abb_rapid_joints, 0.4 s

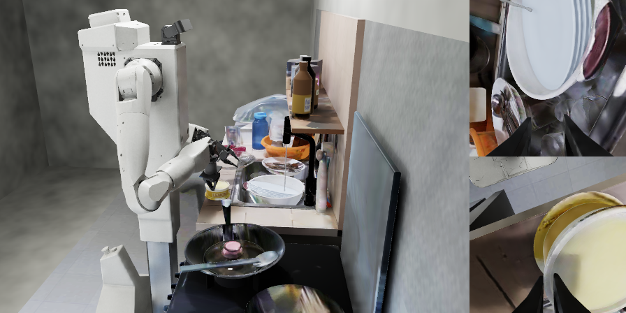R joints -10 -37 61 126 64 5 86, 258 -1 212, 5 18 -98, 30 94 19, 8. L joints -35 35 -18 -133 -54 41 21, 352 199 259, 81 -2 -59, -58 -27 -77, 26. Camera 548 -1750 1010, -10 93 -34, 99 11 0
T_ROB_R: MoveAbsJ [-10.1,-36.6,61.0,125.9,63.5,4.5,86.1], vmax, fine, tool0;
T_ROB_R: g_MoveTo 8.5;
T_ROB_L: MoveAbsJ [-35.1,35.4,-17.8,-132.6,-53.9,41.1,21.1], vmax, fine, tool0;
T_ROB_L: g_MoveTo 26.4;

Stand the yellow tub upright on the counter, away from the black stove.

T_ROB_R: MoveAbsJ [-11.8,-37.0,62.2,125.9,63.2,3.1,86.2], vmax, fine, tool0;
T_ROB_R: g_MoveTo 0.0;
T_ROB_L: MoveAbsJ [-35.5,34.7,-18.0,-132.6,-54.1,40.6,22.3], vmax, fine, tool0;
T_ROB_L: g_MoveTo 25.7;
